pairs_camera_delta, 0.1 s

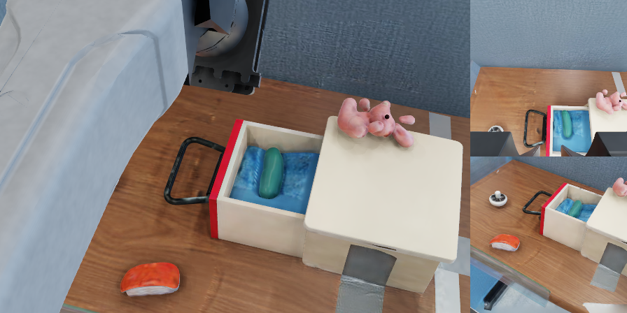R -13 -67 512, 15 -11 98, 97 18 -13, 26. Camera 610, 0 -59 -81

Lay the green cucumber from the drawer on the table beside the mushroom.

position x=+20 y=+21 z=+35 rotation rx=-15.1 ry=-3.9 rz=-0.1 grip=+7
